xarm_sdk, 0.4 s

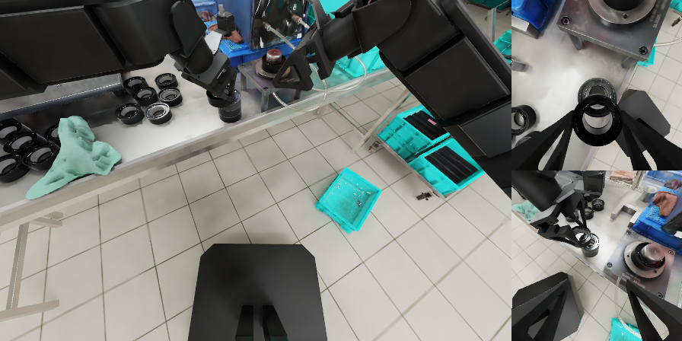R 567 -37 151, 32 67 -67, 91 -42 0, 85. L 582 112 92, 32 -24 -92, -59 -81 0, 66. Base. Camera 219 27 343, 49 -1 -87, 1 -100 2
right.set_servo_cartesian([567.0, -37.5, 151.1, 179.9, -47.9, 65.0])
right.set_gripper_position(722)
left.set_servo_cartesian([581.8, 111.7, 92.4, 179.9, -23.8, -36.3])
left.set_gripper_position(565)
base.move(0.0, 0.0, 0.0)

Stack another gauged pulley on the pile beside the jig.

right.set_servo_cartesian([567.2, -37.8, 150.9, 180.0, -47.8, 64.8])
right.set_gripper_position(728)
left.set_servo_cartesian([584.6, 110.9, 99.9, 180.2, -24.7, -36.4])
left.set_gripper_position(466)
